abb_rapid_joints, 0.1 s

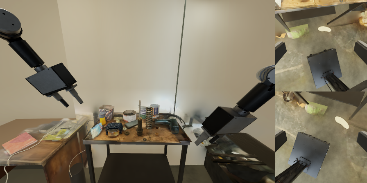R joints 66 51 -39 -108 137 64 32, 439 -275 259, 27 31 -91, 34 -92 -21, 82. L joints -82 56 51 -98 -155 71 -24, 523 290 390, 29 -35 -89, -24 -93 29, 82. Torso joints 552. Base. Head 0 13. Camera 121 -2 538, 97 0 -23, 0 -100 0
T_ROB_R: MoveAbsJ [66.3,50.6,-38.8,-107.6,137.0,64.3,31.9], vmax, fine, tool0;
T_ROB_R: g_MoveTo 82.0;
T_ROB_L: MoveAbsJ [-82.3,56.0,51.3,-98.1,-155.1,70.7,-24.4], vmax, fine, tool0;
T_ROB_L: g_MoveTo 81.7;
Set_torso [551.6];
Set_base [0.0,0.0,0.0];
Set_head [0.0,13.4];

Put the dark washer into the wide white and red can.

T_ROB_L: g_MoveTo 81.8;
Set_base [9.6,1.7,0.0];
